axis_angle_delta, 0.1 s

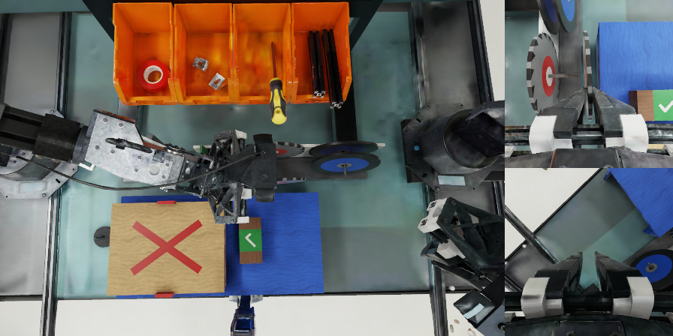R -211 -283 241, -20 17 -96, 65 76 0, 17. L -84 -25 139, 0 -57 -82, -100 -1 1, 5. Camera -147 -6 682, 16 -2 -99, -2 -100 2

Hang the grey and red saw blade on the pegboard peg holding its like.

right position: 0.0 0.0 0.0; rotation: -0.50 -0.49 -0.72 0.1; gripper: 1.7
left position: 0.3 0.0 0.0; rotation: -0.54 -0.07 -0.84 0.3; gripper: 0.0
